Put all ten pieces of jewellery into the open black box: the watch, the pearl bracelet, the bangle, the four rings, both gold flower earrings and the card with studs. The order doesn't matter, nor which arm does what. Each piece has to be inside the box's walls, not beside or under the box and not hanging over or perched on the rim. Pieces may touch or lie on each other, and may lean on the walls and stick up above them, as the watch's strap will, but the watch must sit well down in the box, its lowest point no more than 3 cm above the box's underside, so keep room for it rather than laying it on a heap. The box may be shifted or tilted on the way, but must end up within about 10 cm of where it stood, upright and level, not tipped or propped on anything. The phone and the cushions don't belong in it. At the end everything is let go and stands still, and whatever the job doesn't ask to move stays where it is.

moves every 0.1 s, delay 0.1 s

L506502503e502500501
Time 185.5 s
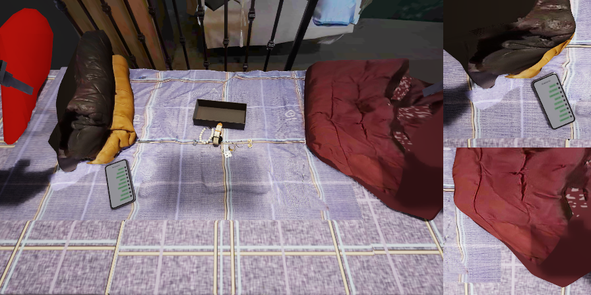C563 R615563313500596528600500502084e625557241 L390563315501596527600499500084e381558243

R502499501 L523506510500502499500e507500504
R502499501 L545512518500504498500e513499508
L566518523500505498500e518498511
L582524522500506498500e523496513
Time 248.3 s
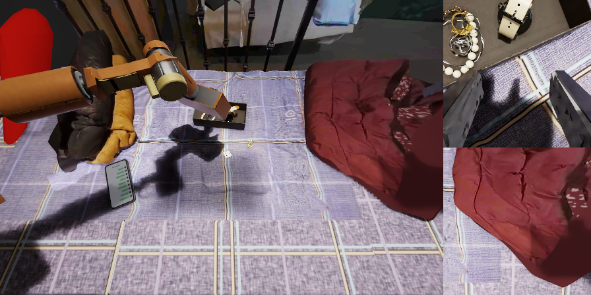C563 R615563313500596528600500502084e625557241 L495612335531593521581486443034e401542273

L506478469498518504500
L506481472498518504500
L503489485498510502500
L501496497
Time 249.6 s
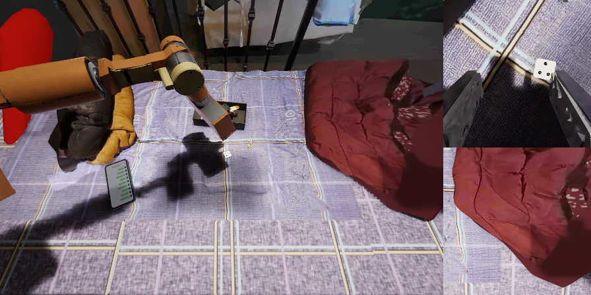C563 R615563313500596528600500502084e625557241 L501620321526597502554487417034e411539274

L511541483496514504500e537498491
L510534484496512503500e533497491
L506525487498509502500e524498492
L504514491499505501500e514499494
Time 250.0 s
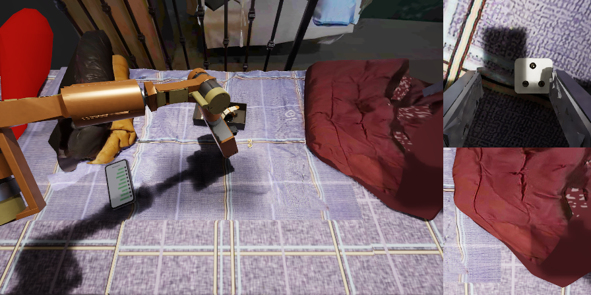C563 R615563313500596528600500502084e625557241 L505635314520598493538485409034e424539271

L501505496e505500498
hold
hold
hold
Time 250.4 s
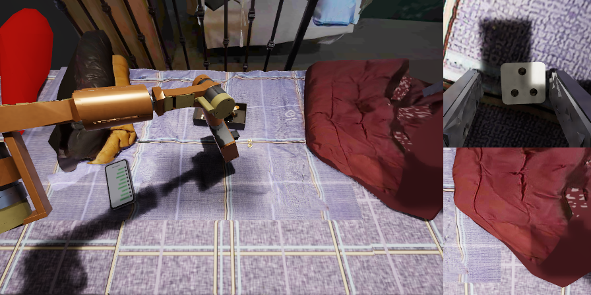C563 R615563313500596528600500502084e625557241 L505636314520598492537485408034e427538270

hold
L501500500
L502501499
L502501498
L502501498
L501501499
L501501499500500499500
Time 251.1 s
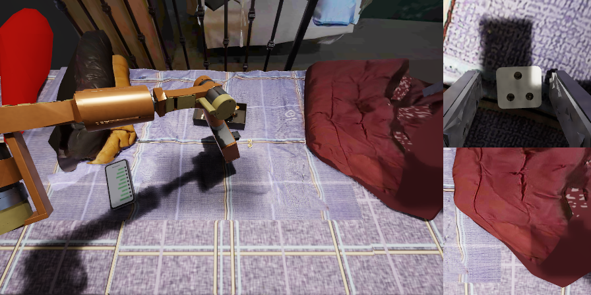C563 R615563313500596528600500502084e625557241 L506636313520598492537485408034e427538270

hold
L501501500
L500502500
hold
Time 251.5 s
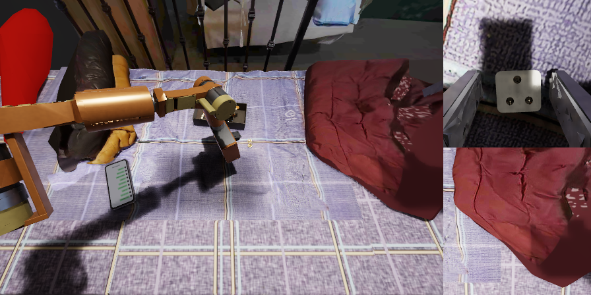C563 R615563313500596528600500502084e625557241 L506637313521598493537485408034e427538270

L500501500e500496505
L501502500e500496505
L500500500
L500500500
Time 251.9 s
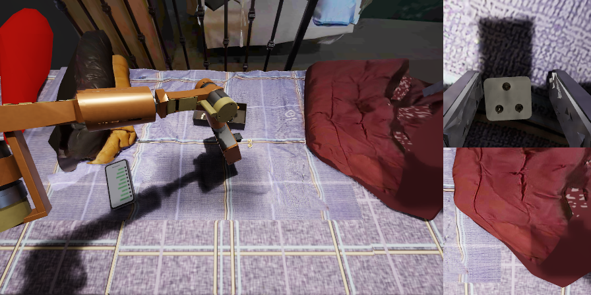C563 R615563313500596528600500502084e625557241 L507637312521597492536485408034e427538271

hold
hold
L500500500500500500495
L500500500500500500495
L500500500500500500495
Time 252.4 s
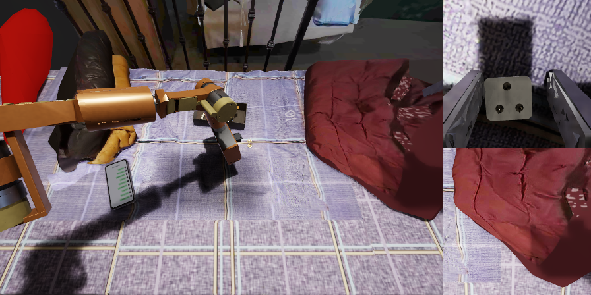C563 R615563313500596528600500502084e625557241 L507637312521597492536484408030e427538271

L500500500500500500495
L500500500500500500495
L500500500500500500495
L500500500500500500495
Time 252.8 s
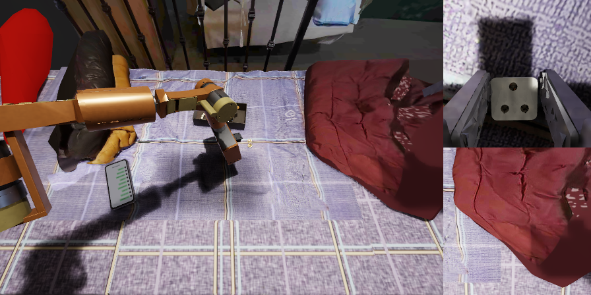C563 R615563313500596528600500502084e625557241 L507637312521597492536484408022e427538271

L500500500500500500495
L500500500500500500495
L500500500500500500495
L500500500500500500495
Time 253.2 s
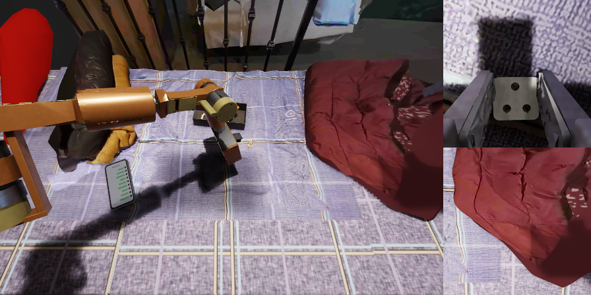C563 R615563313500596528600500502084e625557241 L507637312521597492536484408020e427538271

L498493504500500500509
L496487507
L490480517501492499500
L486475525501483498500
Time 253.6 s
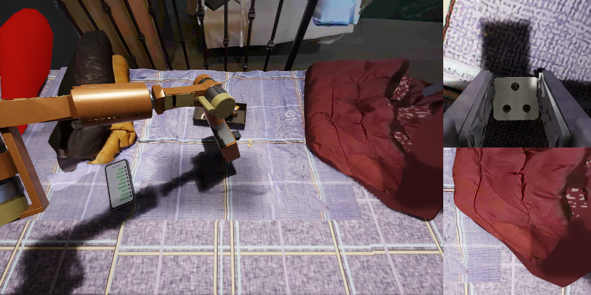C563 R615563313500596528600500502084e625557241 L506633314522597493541484410021e423537273

L483473530501482498500
L481473534501482499500
L481473534501481498500
L480473535502481498500
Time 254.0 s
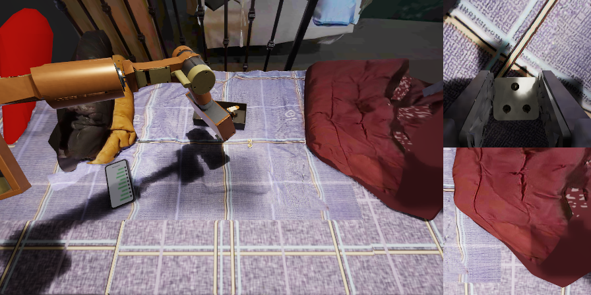C563 R615563313500596528600500502084e625557241 L498621328526597501564483425021e413536278

L479475535502482499500
L480474536501481498500
L482476533501481498500
L483478530502481498500
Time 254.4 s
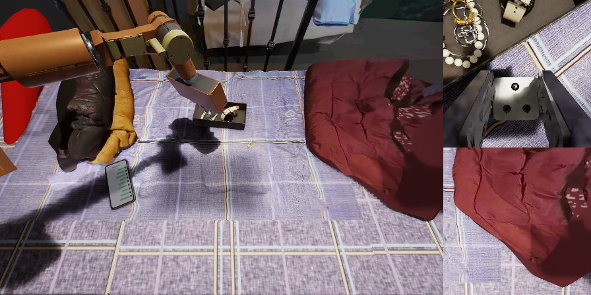C563 R615563313500596528600500502084e625557241 L489611343526596510583483446021e406535281

L491488516501490499500
L498497504
hold
hold
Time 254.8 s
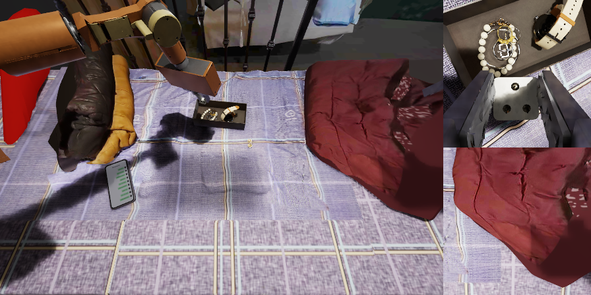C563 R615563313500596528600500502084e625557241 L486607348526596514587483454021e404534282

hold
L500508501500498500500e503502498
L501526506500494499500e510505494
L500545508500491498500e518508489
L496555506500490499500e522510486
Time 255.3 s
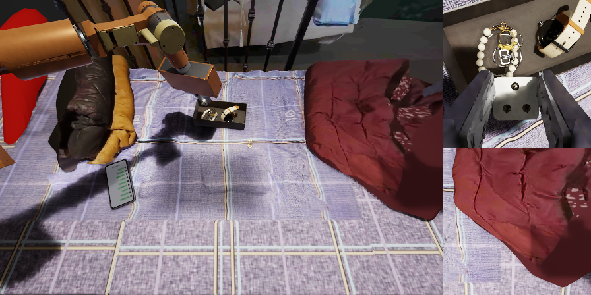C563 R615563313500596528600500502084e625557241 L486617351526595516590482461021e407535281

L494552502500491500500e521508486
L495534500501494500500e515505491
L498513499e506502496
L500503500
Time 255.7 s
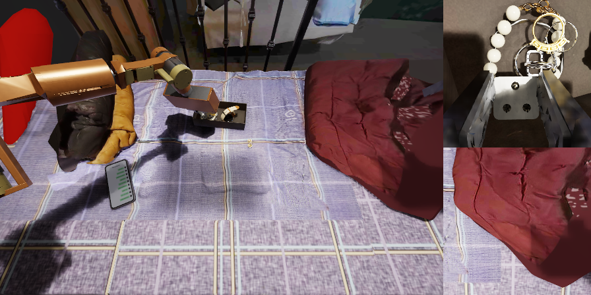C563 R615563313500596528600500502084e625557241 L483633351524595519594482469021e413538276

hold
hold
hold
hold
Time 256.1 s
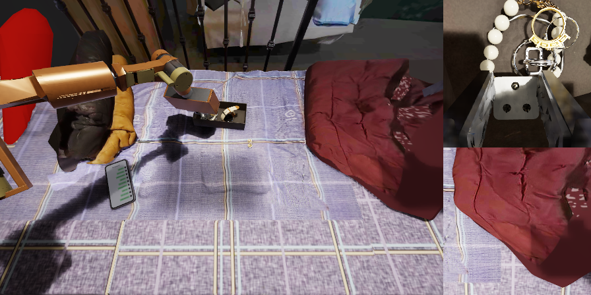C563 R615563313500596528600500502084e625557241 L484633351524595519593482469021e413538276

L500499500500500500514
L500499500500500500511
L502490498
L504481497
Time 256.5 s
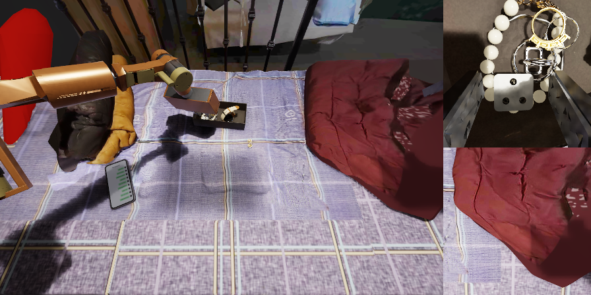C563 R615563313500596528600500502084e625557241 L484631350524595519594482469032e412538276

L513472493503499499500
L521465489506498498500
L528463484508498498500
L531465481508498499500
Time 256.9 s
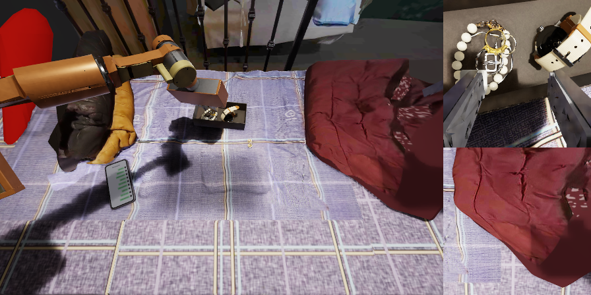C563 R615563313500596528600500502084e625557241 L494616347526593527594482471032e410540275

L535466478507498498500
L536468478507498498500
L536471478507498498500
L533475481508498498500
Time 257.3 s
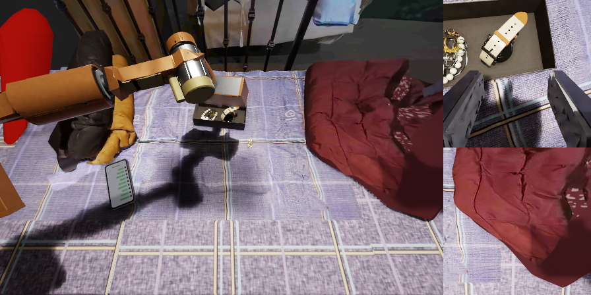C563 R615563313500596528600500502084e625557241 L508603339527588538595483472032e413542271

L519486489505499499500
L505497496
hold
hold
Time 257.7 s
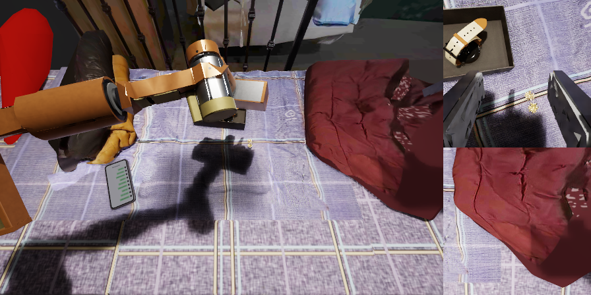C563 R615563313500596528600500502084e625557241 L515598334529586542594482471032e417543269

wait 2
L503505499e502500500
L510520496499500500500e509500496
L517537493498500500500e518500492
L522549488e525500489
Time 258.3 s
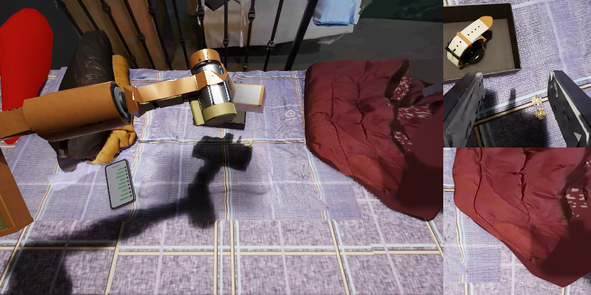C563 R615563313500596528600500502084e625557241 L517607335528587542595483472032e420543267

L522554486499501500500e528499486
L518552487e529499485
L514544488e527498486
L510533491e522497489
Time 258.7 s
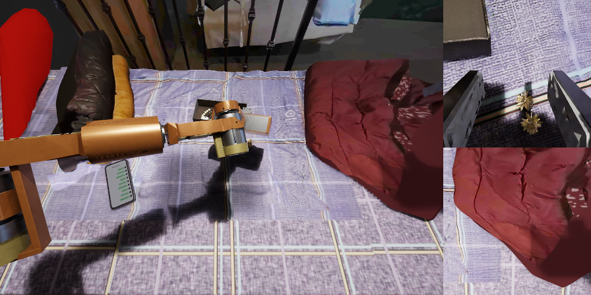C563 R615563313500596528600500502084e625557241 L524629330528587541594483472032e430543262

L506518495e514498493
L502506498e505499497
hold
hold
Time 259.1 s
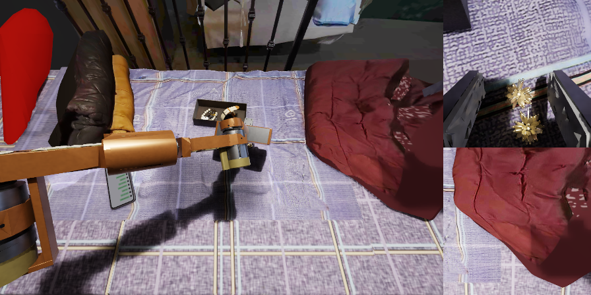C563 R615563313500596528600500502084e625557241 L525634328528587540594483472032e435542260

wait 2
L501502499
L502503497
L501506498
L500508500
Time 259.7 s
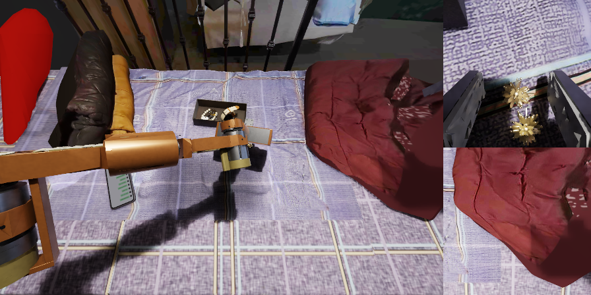C563 R615563313500596528600500502084e625557241 L526635328528587540594482472032e436542259

L501504500501500500495
L501501500501500500495
L500500499500500500495
L500500500500500500495e499498504
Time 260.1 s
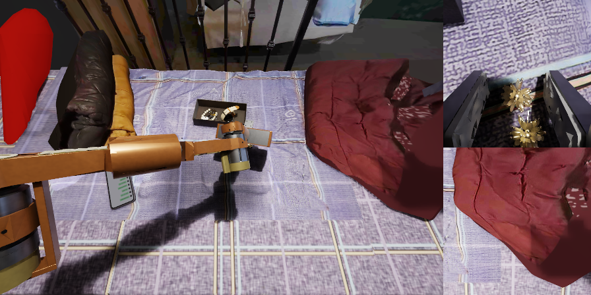C563 R615563313500596528600500502084e625557241 L526636328528587541594483472025e437542259

L500500500500500500495
L499500500500500500495
L500500500500500500495
L500500500500500500495
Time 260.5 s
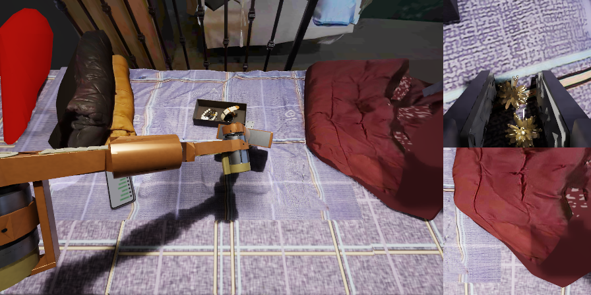C563 R615563313500596528600500502084e625557241 L527636327528587541594483472018e437541259

L500500500500500500495
L500501500500500500495
L500500500500500500495
L500500500500500500495
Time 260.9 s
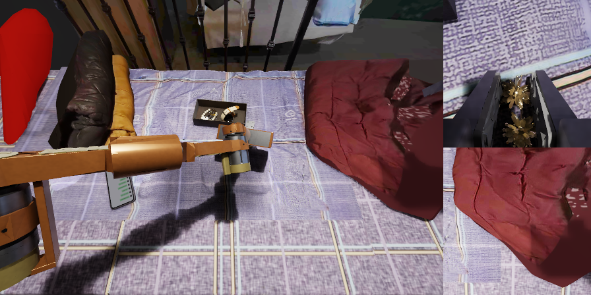C563 R615563313500596528600500502084e625557241 L527636327528587541594483472014e437541259

L500500500500500500495
L500500500500500500495
L499492501500500500509
L497483502
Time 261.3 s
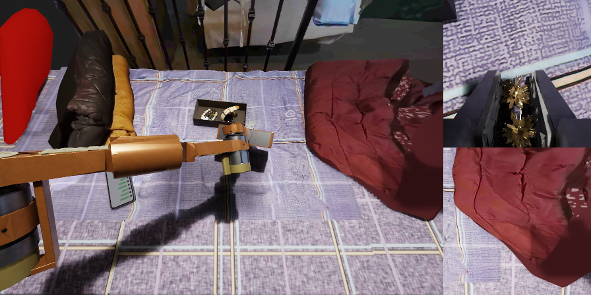C563 R615563313500596528600500502084e625557241 L527635327528587541594483471014e435542260

L489474509500498500500
L482468515500496500500
L475465521500495500500
L472466523500495500500e470494523
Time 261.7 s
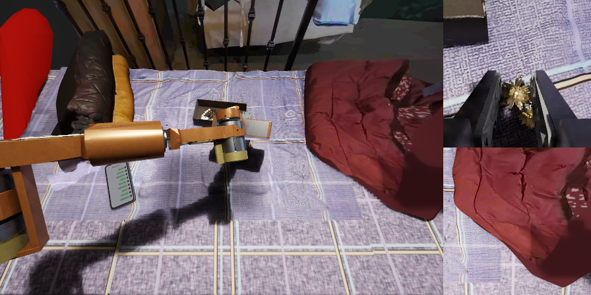C563 R615563313500596528600500502084e625557241 L520623331526587541595482476014e426542266

L469468527500495501500e470493523
L468469528501496501500
L470473526501496500500
L473476523500495500500
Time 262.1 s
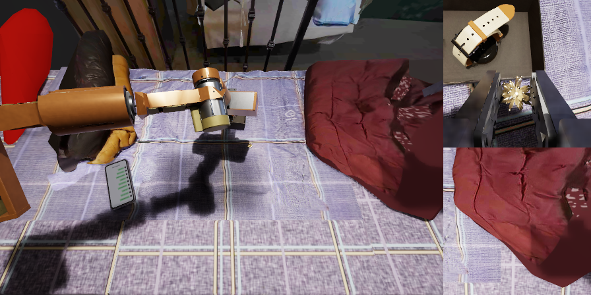C563 R615563313500596528600500502084e625557241 L508610342523587544597483482014e416540273

L484486514
L495497504
hold
hold
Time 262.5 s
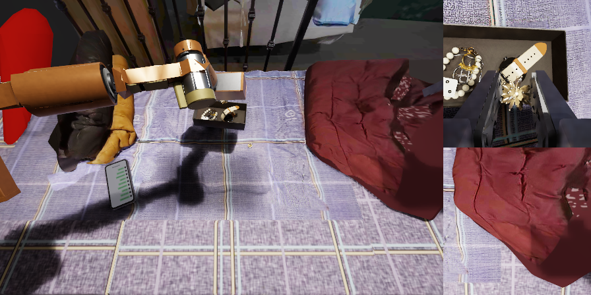C563 R615563313500596528600500502084e625557241 L502606347521587545598484487014e412538276

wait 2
L497508505e499501499
L487527516499501500500e499503497
L472547528e498504495
L461557532e498505494
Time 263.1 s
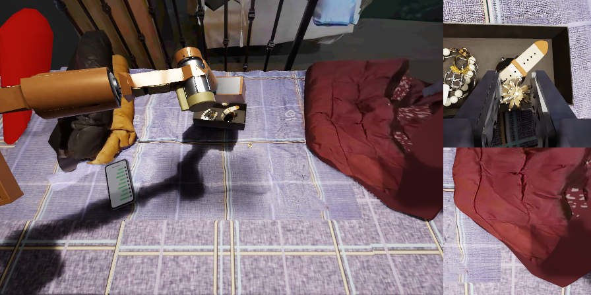C563 R615563313500596528600500502084e625557241 L499616352523587543597483484014e412539275

L459551528e498505495
L470533517501499500500e498504496
L487513506e498502498
L497503501
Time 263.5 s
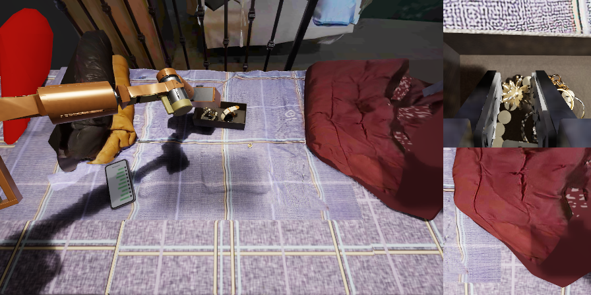C563 R615563313500596528600500502084e625557241 L484632361521587544598484486014e411541273

hold
hold
hold
L500500499500500500514
L500499499500500500513
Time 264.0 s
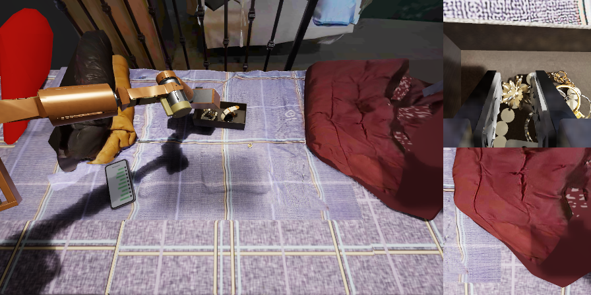C563 R615563313500596528600500502084e625557241 L484632361521587544598484486023e411541273

L502492496
L503487493
L508480484499507501500
L512475476499515502500
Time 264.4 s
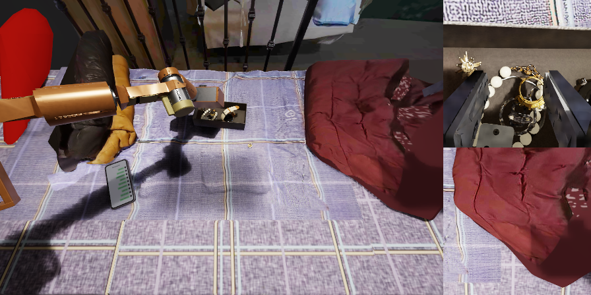C563 R615563313500596528600500502084e625557241 L488626357523587543597484481027e408541274

L512474471499517503500
L514473467499517503500
L516473466499517503500
L516474466499517503500
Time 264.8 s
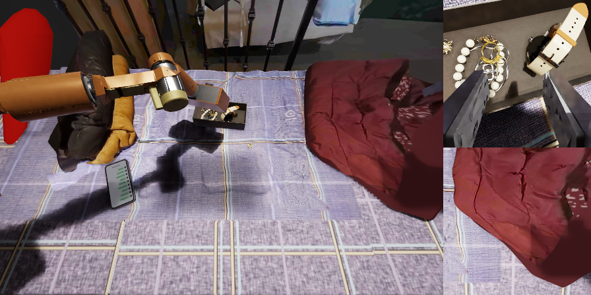C563 R615563313500596528600500502084e625557241 L495614343530589535589487457027e401540275

L516474466499517503500
L516473466499517503500
L515476469499517503500
L514478472499517503500
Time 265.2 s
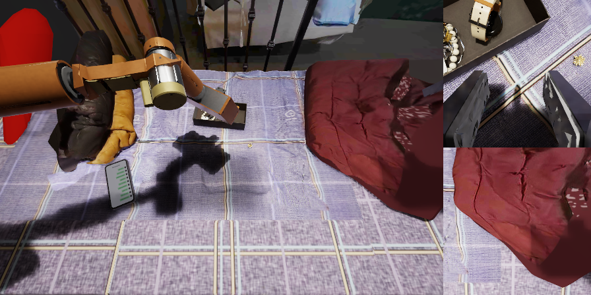C563 R615563313500596528600500502084e625557241 L502604328533591525576490436027e399538278

L507488485499509502500
L502496496
hold
hold
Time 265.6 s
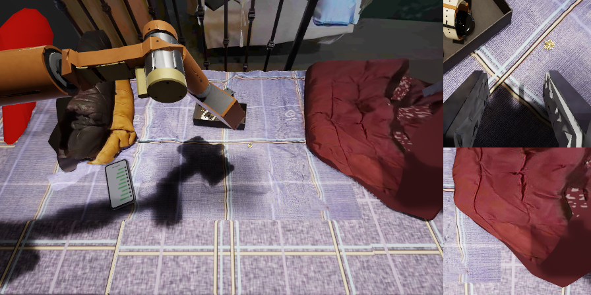C563 R615563313500596528600500502084e625557241 L504600324534592521570490429027e400536280

hold
L504504500e503501499
L513516500e513503496
L524531499499500499500e526505492
L533541497e537505488
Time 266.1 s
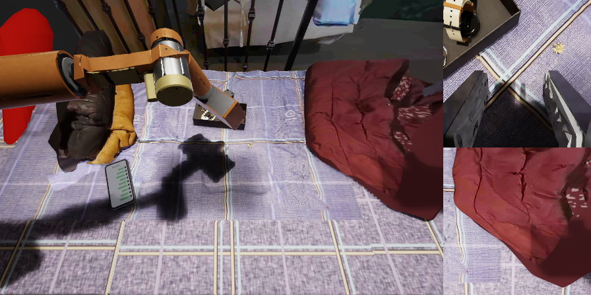C563 R615563313500596528600500502084e625557241 L508607326534592522571490430027e406537278

L534546494499500500500e544505485
L534546493e547503482
L531542492e546501481
L526534492501501500500e540500482
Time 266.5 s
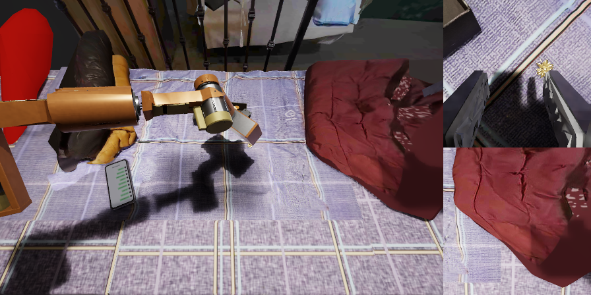C563 R615563313500596528600500502084e625557241 L521627325534592521571490431027e422539272

L518523494e530499485
L510514496501500501500e519499491
L504505498e507499496
hold
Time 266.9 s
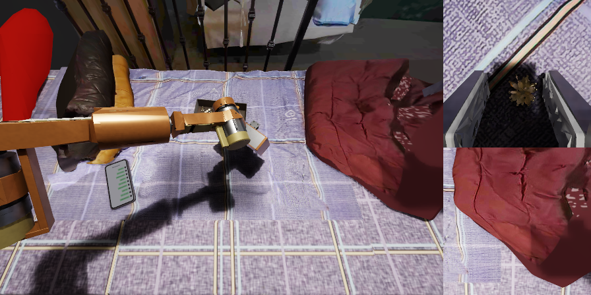C563 R615563313500596528600500502084e625557241 L526634322533592522571491430027e432538267

hold
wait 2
L501502499501501499500
L502503498
L501507498
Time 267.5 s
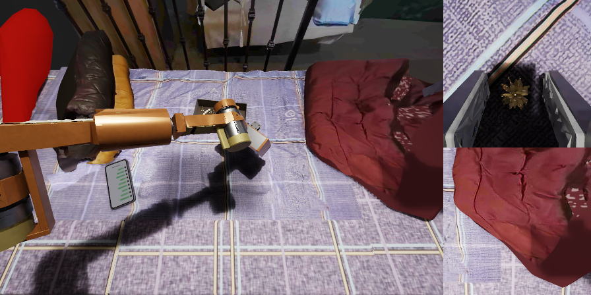C563 R615563313500596528600500502084e625557241 L527634322534591522570491429027e433538267

L501509499
L500505500500500500495
L500501499500500500495
L500500500500500500495
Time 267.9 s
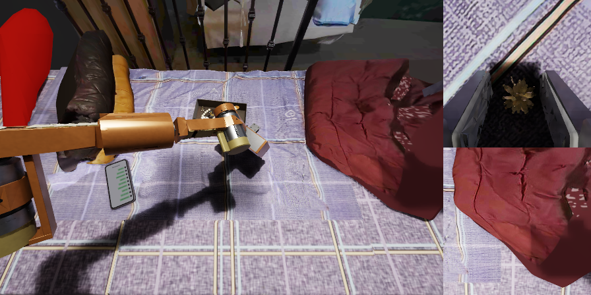C563 R615563313500596528600500502084e625557241 L527636322534591523570491429023e434539266

L500500500500500500495
L500500500500500500495
L500500500500500500495
L500500500500500500495
